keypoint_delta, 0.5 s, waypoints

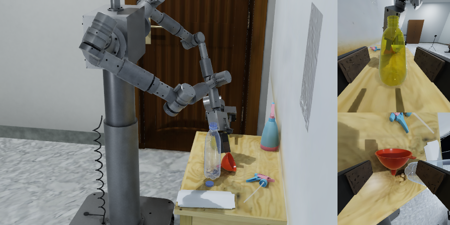R 233 853 1679, 17 85 -49, -41 -39 -82, 78. L 245 829 1912, -9 0 -100, -100 0 9, 77. Base. Camera 931, 0 38 93, 100 0 0

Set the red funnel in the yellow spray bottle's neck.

R512523489488503499489500500 L500500500496500500505500499 B500500500
